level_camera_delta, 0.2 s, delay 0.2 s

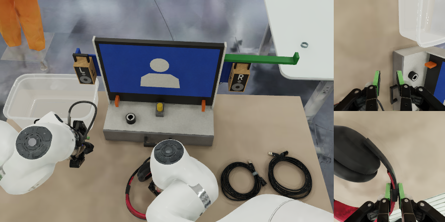R 8 948 314, 1 100 1, 88 0 -47, 12. L -259 839 465, 3 88 47, 5 -47 88, 31. Camera 1009, 0 82 58, 100 0 0

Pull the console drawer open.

R500448503500504505489 L500500500500500500499
